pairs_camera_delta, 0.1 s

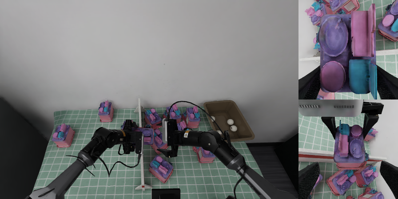R 47 161 671, -71 12 70, 1 -98 18, 99. L -65 174 740, 38 19 90, -3 98 -19, 77. Camera 919, -1 -66 -75

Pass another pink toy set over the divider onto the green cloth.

R: rotation rx=+0.1 ry=+0.0 rz=-0.1 grip=+1 | L: position x=+5 y=-5 z=-8 rotation rx=+1.1 ry=+1.3 rz=-0.6 grip=-17
